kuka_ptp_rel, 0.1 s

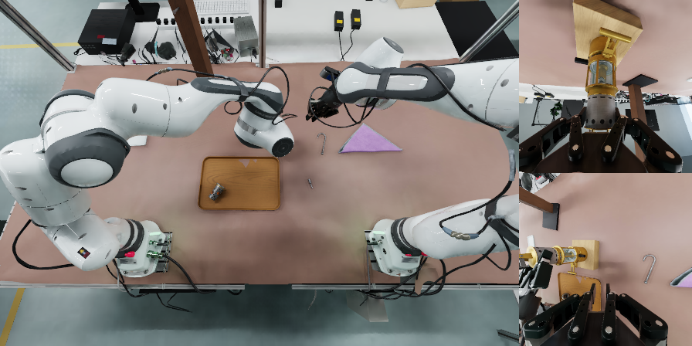R joints 19 -1 11 -132 34 140 7, 450 -189 225, -1 40 -92, 0 -92 -40, 23. L joints -39 30 -25 -103 86 114 56, 522 18 228, 85 19 -49, -22 97 0, 59. Camera -53 17 935, 35 1 -94, -1 -100 -1

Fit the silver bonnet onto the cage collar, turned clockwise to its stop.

R: GRIP(22.7)
L: PTP_REL {A1 0.86, A2 -1.03, A3 0.05, A4 -1.55, A5 1.80, A6 2.49, A7 0.00}
L: GRIP(18.6)
